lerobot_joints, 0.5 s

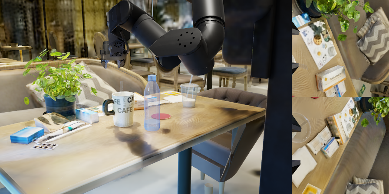R joints 37 -19 -27 -151 -6 50 48, 313 -268 257, 67 47 -57, 58 -81 2, 43. L joints 26 30 28 -144 17 58 -40, 365 298 257, 68 -42 -60, -54 -84 -1, 44. Camera -578 1040 402, 70 -68 -23, -70 -71 0
{"right_j1.pos": 36.5, "right_j2.pos": -18.5, "right_j3.pos": -27.3, "right_j4.pos": -151.0, "right_j5.pos": -6.1, "right_j6.pos": 50.2, "right_j7.pos": 48.4, "right_grip.pos": 40, "left_j1.pos": 26.3, "left_j2.pos": 30.2, "left_j3.pos": 27.7, "left_j4.pos": -144.0, "left_j5.pos": 17.2, "left_j6.pos": 58.2, "left_j7.pos": -39.8, "left_grip.pos": 41}

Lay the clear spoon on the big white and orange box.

{"right_j1.pos": 40.9, "right_j2.pos": -21.8, "right_j3.pos": -24.5, "right_j4.pos": -149.5, "right_j5.pos": -5.6, "right_j6.pos": 43.0, "right_j7.pos": 52.0, "right_grip.pos": 40, "left_j1.pos": 26.2, "left_j2.pos": 36.9, "left_j3.pos": 24.6, "left_j4.pos": -138.2, "left_j5.pos": 17.0, "left_j6.pos": 51.0, "left_j7.pos": -46.0, "left_grip.pos": 40}
